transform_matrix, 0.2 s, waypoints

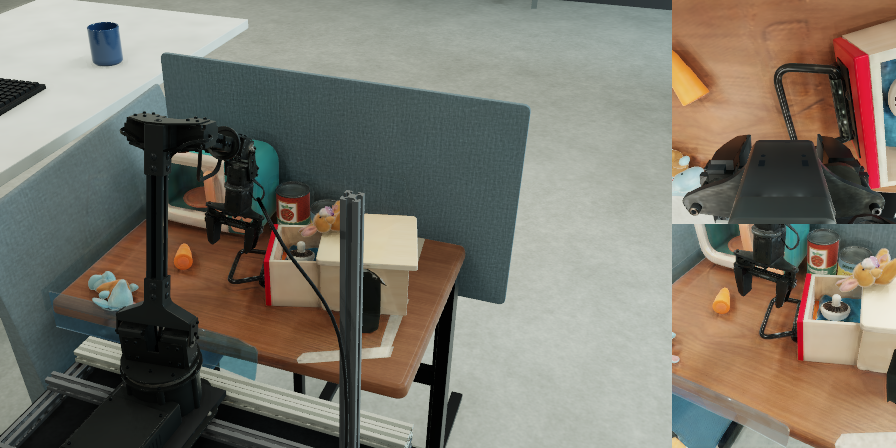R 304 67 87, -17 7 -98, 4 -100 -8, 56. Camera -632 -507 763, 79 33 -51, 39 -92 0
matrix: 0.985 0.041 -0.167 0.304 0.054 -0.996 0.070 0.067 -0.163 -0.078 -0.984 0.087; gripper: 0.056

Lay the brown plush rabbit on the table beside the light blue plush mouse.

matrix: 0.983 -0.127 -0.133 0.308 -0.119 -0.990 0.070 0.057 -0.141 -0.053 -0.989 0.118
